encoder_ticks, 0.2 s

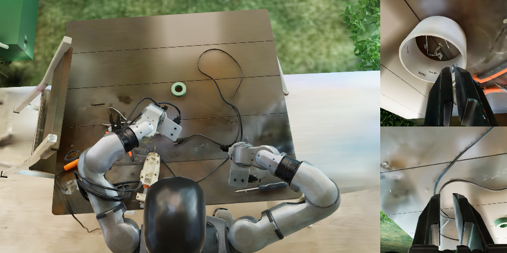R joints -115 -88 98 -33 -13 -23 66, 236 -154 98, 24 -3 -97, 14 99 0, 13. L joints -118 44 -108 6 -16 30 -67, 345 108 72, 20 17 -97, -86 50 -9, 5. Camera 33 -22 976, 31 1 -95, -2 -100 -1
742,1052,3166,1677,1901,1783,2794,13,705,2553,816,2114,1867,2388,1284,5

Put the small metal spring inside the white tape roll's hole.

742,1052,3166,1677,1901,1783,2794,12,759,2527,835,2216,1879,2290,1328,0
